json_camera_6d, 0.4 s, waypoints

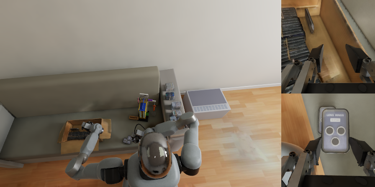R -72 453 1438, -49 38 79, 24 -81 53, 51. L -563 326 1483, -62 4 79, 33 -90 30, 44. Camera 1534, -3 -56 -83
{"right": {"position": [-0.072, 0.453, 1.438], "rotation": [-0.839, -0.447, -0.309, 0.236, -0.812, 0.535], "gripper": 0.051}, "left": {"position": [-0.563, 0.326, 1.483], "rotation": [-0.717, -0.443, -0.539, 0.325, -0.896, 0.303], "gripper": 0.044}}

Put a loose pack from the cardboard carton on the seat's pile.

{"right": {"position": [-0.073, 0.454, 1.437], "rotation": [-0.839, -0.448, -0.310, 0.236, -0.811, 0.535], "gripper": 0.010}, "left": {"position": [-0.648, 0.350, 1.501], "rotation": [-0.800, -0.371, -0.472, 0.067, -0.837, 0.544], "gripper": 0.044}}
